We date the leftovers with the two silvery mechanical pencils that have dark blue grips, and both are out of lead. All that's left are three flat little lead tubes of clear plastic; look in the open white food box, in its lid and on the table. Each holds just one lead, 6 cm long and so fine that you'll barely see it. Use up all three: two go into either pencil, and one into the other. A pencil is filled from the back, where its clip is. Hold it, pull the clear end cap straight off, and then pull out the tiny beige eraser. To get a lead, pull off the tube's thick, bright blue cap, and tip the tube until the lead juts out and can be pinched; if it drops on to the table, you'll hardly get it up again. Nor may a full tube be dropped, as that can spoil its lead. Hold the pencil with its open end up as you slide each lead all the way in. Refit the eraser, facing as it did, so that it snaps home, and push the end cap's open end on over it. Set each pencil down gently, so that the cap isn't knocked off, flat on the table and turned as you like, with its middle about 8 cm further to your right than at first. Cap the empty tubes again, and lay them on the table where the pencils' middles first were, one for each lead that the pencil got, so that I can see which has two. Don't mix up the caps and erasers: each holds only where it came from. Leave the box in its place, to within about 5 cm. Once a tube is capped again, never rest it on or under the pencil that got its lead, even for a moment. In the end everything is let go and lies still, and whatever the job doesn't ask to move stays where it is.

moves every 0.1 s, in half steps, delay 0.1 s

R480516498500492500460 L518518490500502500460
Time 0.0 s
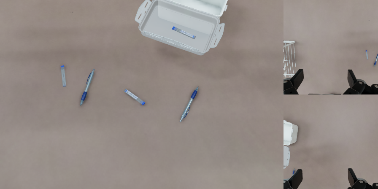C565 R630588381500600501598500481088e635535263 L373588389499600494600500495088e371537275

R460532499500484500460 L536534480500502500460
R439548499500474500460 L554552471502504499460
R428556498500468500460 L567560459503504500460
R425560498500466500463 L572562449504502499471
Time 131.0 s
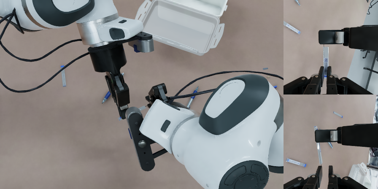C565 R512658317469571564476429567017e616536255 L497658307524572434530430435010e388553298

R512520487 L506502500
R512520487 L504502499
R512520490
R509516492
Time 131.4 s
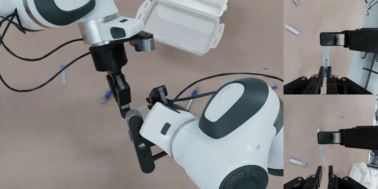C565 R512659316470570564476429566017e615536255 L498658307525571434529429436010e388554299

R506510498
R502506499
L496500501
L496500501
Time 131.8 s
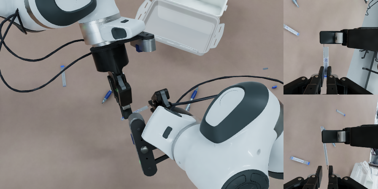C565 R514660315471571564475430567017e615536254 L498658307525570433529429436010e388554300

L496500501
L496500501
L496500501
L496500501
L496500501
L496500501
L496500501
L496500501
L496500501
L496500501
R497498503 L496500501
R497498503
R497498503
R494496502
R491494502
R490494503
R488494502
R490496501
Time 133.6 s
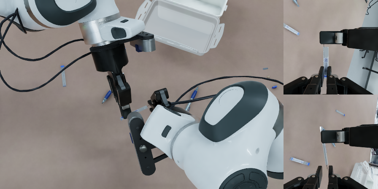C565 R513660315471571564477430567017e615536255 L498658307524571434529429436010e388554299

R493498501
R496500501
hold
hold
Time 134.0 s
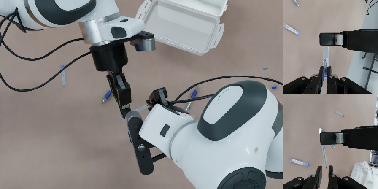C565 R512659315471571564477430567017e615537255 L498658307524571434529430435010e388554299

R500498503
R502496506503498497500
R504496505
R504496505
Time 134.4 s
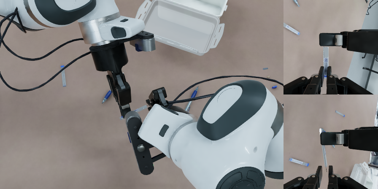C565 R512659315471571564476430567017e615537255 L498658307524571434529430435010e388554299

R503498503
R503498503
hold
hold
hold
hold
hold
hold
hold
hold
R502498499
R502500499
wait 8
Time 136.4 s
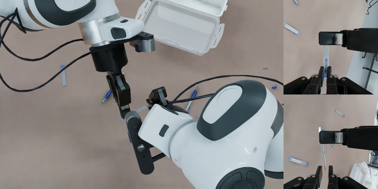C565 R512659316471571564475429566017e615537255 L497658307524571434530430435010e388554299

hold
hold
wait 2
R500500497498500501484
R500500497498500501484
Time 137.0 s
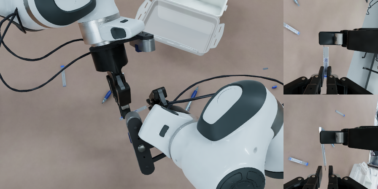C565 R512659316471571564474429566017e615537255 L497658307524571434530430435010e388554299

R500498497498500501484
hold
hold
hold
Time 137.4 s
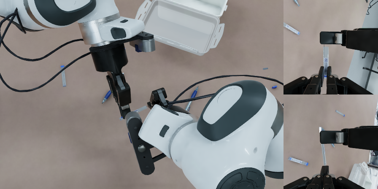C565 R512660315471571564475429566001e615537255 L497658307524571434530430435010e388554299

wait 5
R508498504
R515496506
R525496508
R535496510
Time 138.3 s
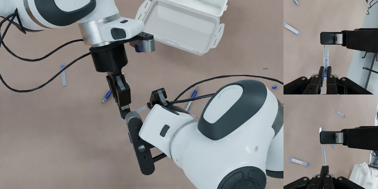C565 R513660315470571564475430567001e615536255 L497658307524571434530430435010e388554299

R544498515
R550498518
R551496520
R547496518
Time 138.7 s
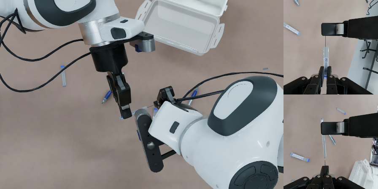C565 R516660316470572563475430567001e617536253 L498658307524571434530430435010e388554299

R538494517
R527492514
R522492513
R519492513
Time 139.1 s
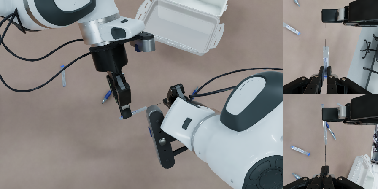C565 R522660318471572563475431567001e619535252 L498658307524571434530430435010e388554299

R522492513
R523492515
R523492515
R516492513
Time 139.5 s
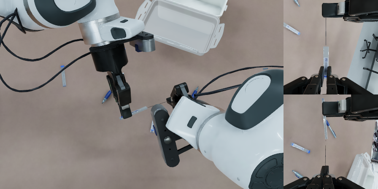C565 R525660319471572563475431567001e620535251 L498658307524571434530430435010e388554299

R511490509
R506490508
R504490507
R504492507
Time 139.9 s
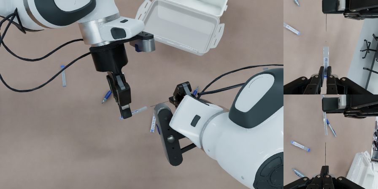C565 R526660319471572563475431567001e621535250 L498658307524571434530430435010e388554299

R505492509
R504492507
R504494505
R503496503
hold
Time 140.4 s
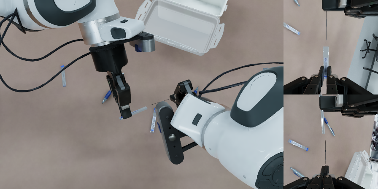C565 R526659320471571564475430567001e621535250 L497658307524571434530430435010e388554299

hold
hold
hold
R523504512495504494500
R549506524490506485500
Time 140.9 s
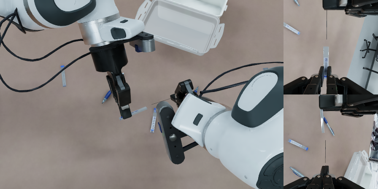C565 R527659321471571564475430566001e622534249 L497658307524571434530430435010e388554299

R575506536486508478500
R590504542482510473500
R594502541482510473500
R570502527485508479500
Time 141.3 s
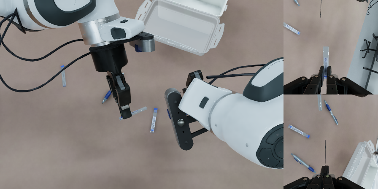C565 R536660326481577560472437572001e624534249 L497658307524571434530430435010e388554299

R569504523485506479500
R575506523484508477500
R587510532482508473500
R573508525485508476500
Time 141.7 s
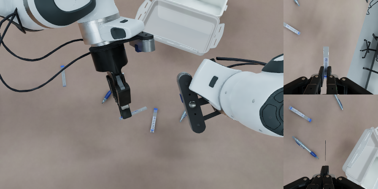C565 R547660332491583555469445578001e626534247 L497658307524571434530430435010e388554299

R575510523484508474500
R579510522482508473500
R587512526480508470500
R568510519482506476500
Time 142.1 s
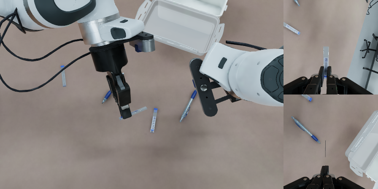C565 R559661338502587550468453582001e628534247 L497658307524571434530430435010e388554299

R540508508486504483500
R513506497490500488500
R501504492492500491500 L489508512505494503500
R496504493494498492500 L477516525512488508500
